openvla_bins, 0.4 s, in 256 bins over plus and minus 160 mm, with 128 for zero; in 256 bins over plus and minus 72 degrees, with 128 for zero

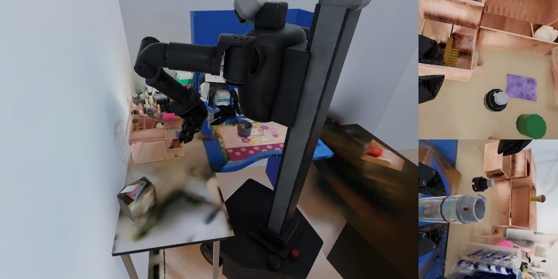R 9 -108 1439, -89 46 -5, -33 -55 77, 38. L -139 12 1234, -38 59 71, 90 7 43, 12. Camera 795, 0 -81 -58

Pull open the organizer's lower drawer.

128 128 128 128 128 128 0 155 125 133 128 128 128 31
